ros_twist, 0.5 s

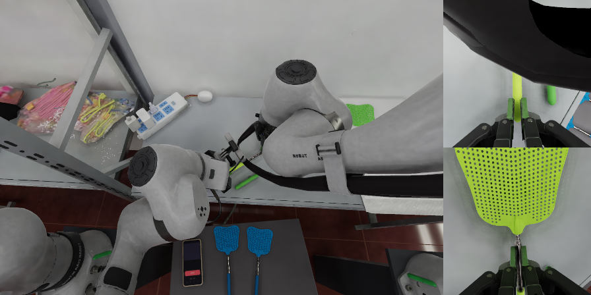R 348 -36 39, 1 -1 -100, -83 -56 0, 9. L 264 89 36, 27 -39 -88, -81 -58 0, 12. Camera 66 71 654, 42 6 -91, 7 -100 -3

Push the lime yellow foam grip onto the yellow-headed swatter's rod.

right_twist: {linear: {x: -0.030, y: 0.043, z: -0.001}, angular: {x: 0.15, y: 0.10, z: 0.02}}
right_gripper: {position: 0.000}
left_twist: {linear: {x: 0.024, y: -0.036, z: 0.016}, angular: {x: -0.15, y: -0.10, z: 0.00}}
left_gripper: {position: 0.000}
